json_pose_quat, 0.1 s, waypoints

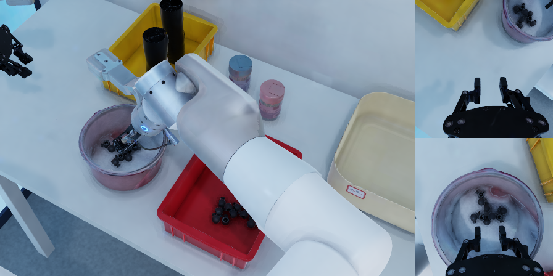R 436 140 85, 11 48 -87, 97 -24 -1, 27. L 424 356 183, 30 -36 -88, -77 -64 0, 27. Camera 33 -265 853, 50 30 -81, 51 -86 0
{"right": {"position": [0.436, 0.140, 0.085], "rotation": [0.160, -0.762, -0.596, -0.198], "gripper": 0.027}, "left": {"position": [0.424, 0.356, 0.183], "rotation": [0.103, 0.879, -0.411, 0.219], "gripper": 0.027}}

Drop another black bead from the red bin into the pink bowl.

{"right": {"position": [0.431, 0.057, 0.130], "rotation": [0.151, -0.777, -0.576, -0.205]}, "left": {"position": [0.427, 0.312, 0.179], "rotation": [0.103, 0.879, -0.411, 0.220], "gripper": 0.028}}
